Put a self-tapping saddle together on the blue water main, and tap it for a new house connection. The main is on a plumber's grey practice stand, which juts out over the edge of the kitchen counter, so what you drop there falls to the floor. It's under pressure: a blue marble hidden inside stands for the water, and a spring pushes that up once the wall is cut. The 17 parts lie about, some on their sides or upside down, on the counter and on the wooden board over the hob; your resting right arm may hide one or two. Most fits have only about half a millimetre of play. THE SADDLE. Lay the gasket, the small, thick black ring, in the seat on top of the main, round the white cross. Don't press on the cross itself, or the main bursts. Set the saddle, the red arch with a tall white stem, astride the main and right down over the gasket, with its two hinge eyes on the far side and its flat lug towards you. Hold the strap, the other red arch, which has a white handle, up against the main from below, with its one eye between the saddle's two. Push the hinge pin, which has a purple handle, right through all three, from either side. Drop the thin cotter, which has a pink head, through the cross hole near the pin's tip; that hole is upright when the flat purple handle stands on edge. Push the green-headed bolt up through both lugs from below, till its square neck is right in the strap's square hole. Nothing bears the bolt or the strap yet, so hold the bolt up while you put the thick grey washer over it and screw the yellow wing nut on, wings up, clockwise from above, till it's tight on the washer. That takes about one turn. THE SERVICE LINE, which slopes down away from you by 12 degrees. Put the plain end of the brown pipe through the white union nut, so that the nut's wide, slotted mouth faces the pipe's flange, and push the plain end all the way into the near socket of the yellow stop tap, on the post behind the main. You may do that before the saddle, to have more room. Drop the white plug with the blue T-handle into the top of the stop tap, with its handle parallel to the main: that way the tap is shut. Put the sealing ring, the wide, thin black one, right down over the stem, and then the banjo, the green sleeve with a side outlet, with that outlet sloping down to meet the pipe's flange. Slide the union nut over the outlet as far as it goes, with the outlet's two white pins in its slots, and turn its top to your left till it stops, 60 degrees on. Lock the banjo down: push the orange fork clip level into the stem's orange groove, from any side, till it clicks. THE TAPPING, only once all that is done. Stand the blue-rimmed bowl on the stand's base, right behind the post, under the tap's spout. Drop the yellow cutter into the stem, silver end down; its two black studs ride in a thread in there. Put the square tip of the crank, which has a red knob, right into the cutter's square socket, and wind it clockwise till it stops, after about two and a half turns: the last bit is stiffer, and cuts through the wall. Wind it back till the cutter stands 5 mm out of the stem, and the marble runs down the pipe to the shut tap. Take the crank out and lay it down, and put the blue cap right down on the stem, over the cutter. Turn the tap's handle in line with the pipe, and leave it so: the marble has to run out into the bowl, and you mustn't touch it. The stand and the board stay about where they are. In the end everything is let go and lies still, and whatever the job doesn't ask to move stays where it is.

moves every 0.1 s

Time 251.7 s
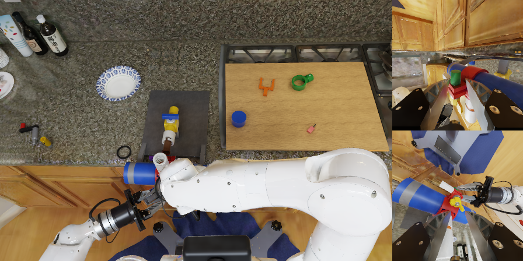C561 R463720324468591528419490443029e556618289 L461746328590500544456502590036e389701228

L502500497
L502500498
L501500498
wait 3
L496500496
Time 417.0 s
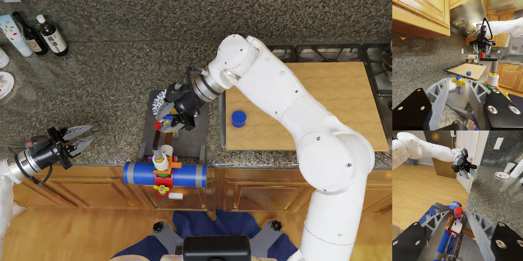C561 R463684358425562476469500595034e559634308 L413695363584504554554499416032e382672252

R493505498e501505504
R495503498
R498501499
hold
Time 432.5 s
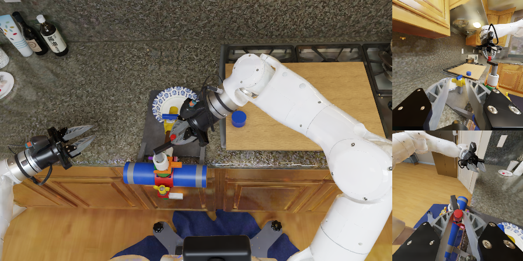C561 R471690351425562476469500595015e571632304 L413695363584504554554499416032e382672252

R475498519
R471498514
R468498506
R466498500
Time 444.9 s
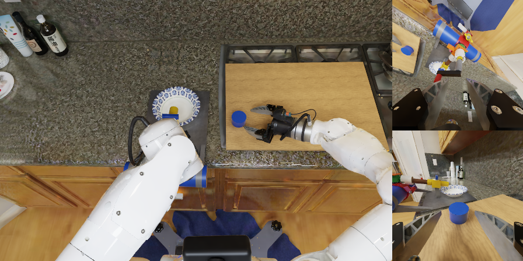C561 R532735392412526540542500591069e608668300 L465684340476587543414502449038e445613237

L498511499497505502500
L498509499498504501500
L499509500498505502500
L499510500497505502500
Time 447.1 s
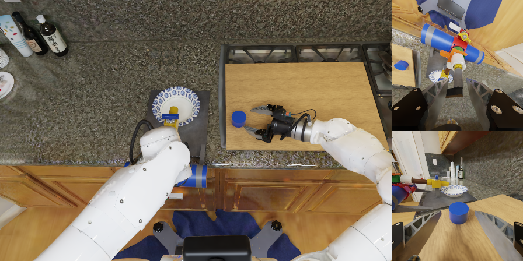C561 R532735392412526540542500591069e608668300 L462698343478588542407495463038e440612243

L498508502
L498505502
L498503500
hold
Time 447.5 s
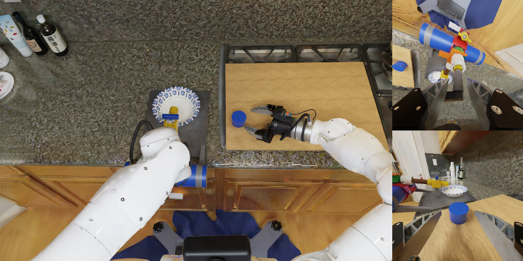C561 R532735392412526540542500591069e608668300 L462699343478588542407494463038e440612244

hold
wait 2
L500500501500500500462
L500500501500500500462
L500500500500500500477
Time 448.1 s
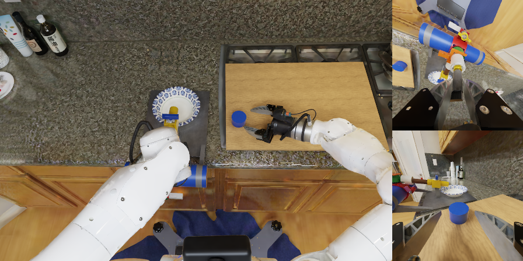C561 R532735392412526540542500591069e608668300 L462699343478588542407494463021e440612244

L500500500500500500479
L500500500500500500479
L500500500500500500479
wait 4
L500496500
L501493500
L501490501
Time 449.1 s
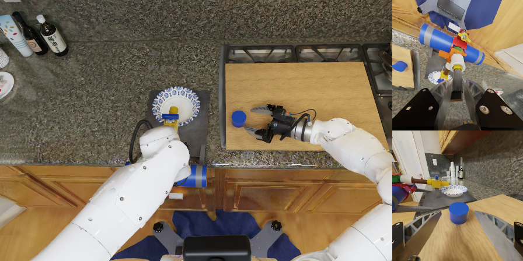C561 R532735392412526540542500591069e608668300 L462698343478589541407494463021e440612243

L500489502
L500488502
L501488501
L501485501
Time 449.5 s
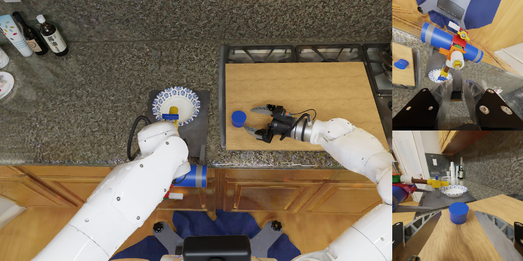C561 R532735392412526540542500591069e608668300 L462694343478588541407494463021e440612243

L501483501
L502488501
L502495501
L501498500
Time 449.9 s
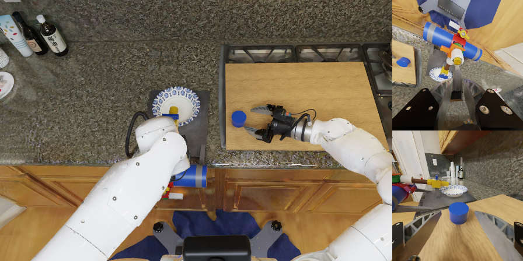C561 R532735392412526540542500591069e608668300 L462691344478588541407494463021e439613243

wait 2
L491496507499496494490
L481493515498491488490
L474493519498487485490
L475493519498487485490
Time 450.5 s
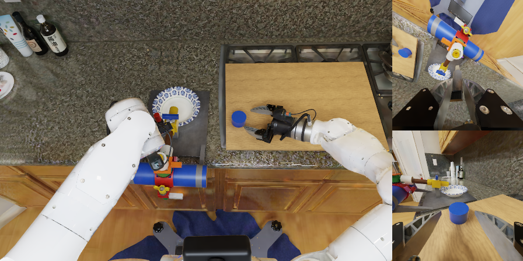C561 R532735392412526540542500591069e608668300 L455688349488592538413508452021e433613246

L475495518498488485490
L475497518498488485490
L475501517497488485490
L476503518498488485490
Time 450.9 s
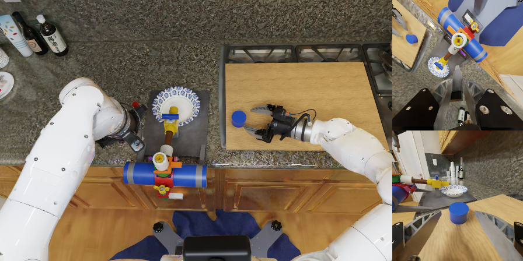C561 R532735392412526540542500591069e608668300 L445688356502594534425524438021e425616252

L476508517498487485490
L477511517498487485490
L478514516497488485490
L478516516498488485490
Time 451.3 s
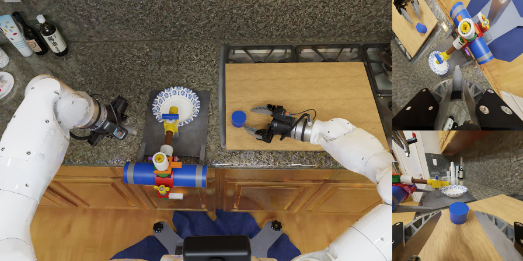C561 R532735392412526540542500591069e608668300 L437692362517593533444536426021e417620257

L478519516498488486490
L479521514497488486490
L481522514497488485490
L481523514498487485490e476520510
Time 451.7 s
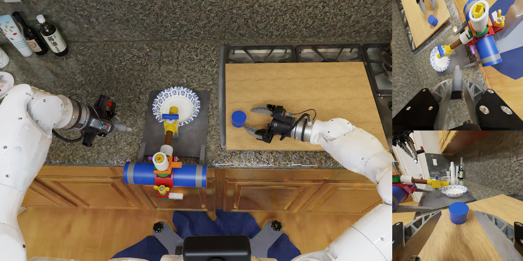C561 R532735392412526540542500591069e608668300 L429701368531589534466544417021e409626262

L482525513498487486490e476522508
L484526512498488486490
L484526511498488485490
L483527510497488485490
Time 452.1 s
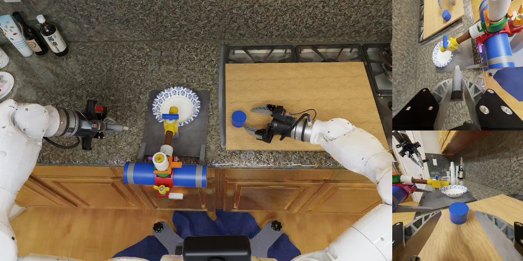C561 R532735392412526540542500591069e608668300 L423711373543582538490546412021e400635265

L484528511497488485490
L484528511497488486490
L485529510497488486490
L485529510498488486490
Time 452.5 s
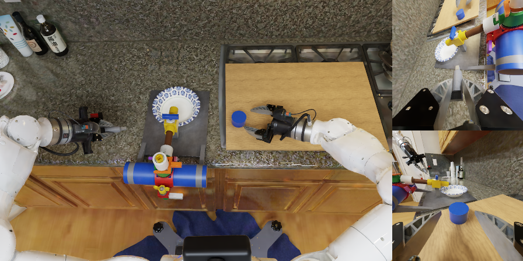C561 R532735392412526540542500591069e608668300 L418722377553573544515543411021e393645268

L485530509498488486490
L486530509498488485490
L486530509497488485490
L486529510497488486490
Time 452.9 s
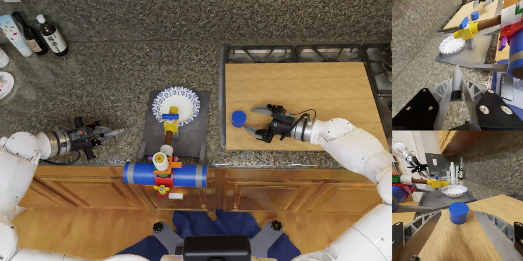C561 R532735392412526540542500591069e608668300 L412734380559562551538534414021e388656270

L486527511498488486490e489532504
L486528511498488486490e491533505
L488526510499490488490
L491522508500492491490
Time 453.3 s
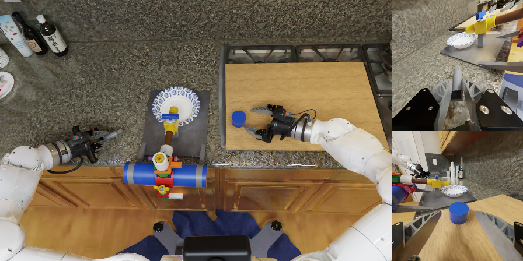C561 R532735392412526540542500591069e608668300 L408745384561552559556523421021e385667272

L493517505499494493490
L496515503499497496490
L498513502
L499511502
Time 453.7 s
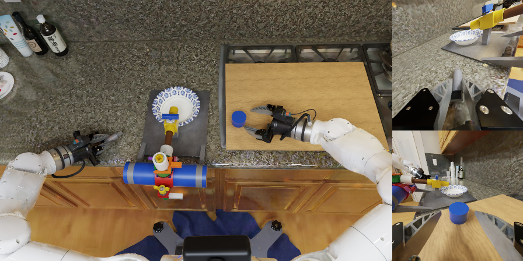C561 R532735392412526540542500591069e608668300 L406751385562550561561519423021e385670275

L499508502
L500506502
L500506501
L500507501
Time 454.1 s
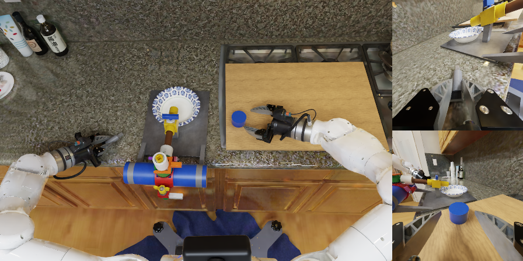C561 R532735392412526540542500591069e608668300 L406755385562550561561520423021e386671277

L500507501
L500505501
L500501501
hold
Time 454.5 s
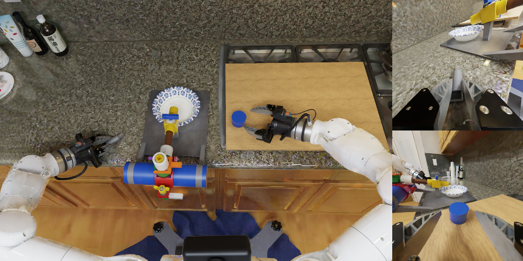C561 R532735392412526540542500591069e608668300 L406756385562550561561520423021e386672278

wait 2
L500500501500500499514
L500500500500500499512
L500501500500500500510
hold
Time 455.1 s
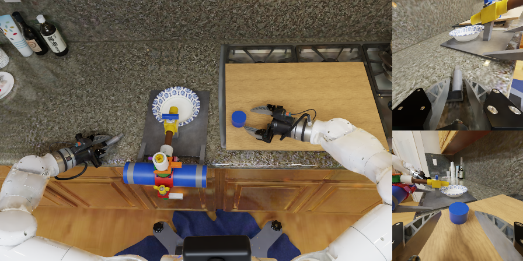C561 R532735392412526540542500591069e608668300 L406756385562549561561519423032e386672278

hold
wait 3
L498495498
L496490496
L491481492
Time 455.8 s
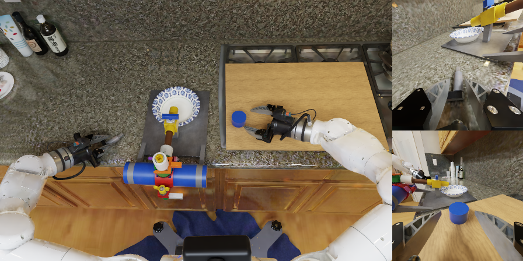C561 R532735392412526540542500591069e608668300 L405753384562549561561520423032e385671276

L489474488
L492481493
L498494498
L501501498
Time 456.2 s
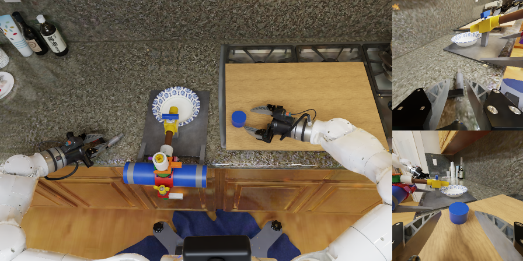C561 R532735392412526540542500591069e608668300 L402747382562549562561520423032e384671271

L500502498
L500501499
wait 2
R494505504
R488510506
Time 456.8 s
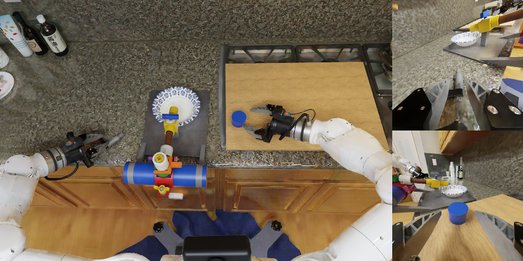C561 R531736393412526540542500591069e607668301 L402747382562549561561520423032e384671271

R487510505
R489507505
R491505505
R492505504
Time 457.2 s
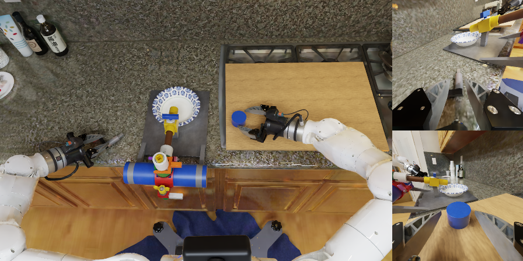C561 R527739395412526540542500591069e604670304 L402747382562549561561520423032e384671271

R493504504
R493503504
R492502504
R493502504
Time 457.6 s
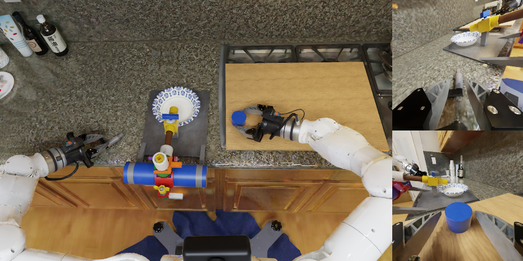C561 R525740396412526540542500591069e603671306 L402747382562549561561520423032e384671271

R494501503
R497501502
hold
hold
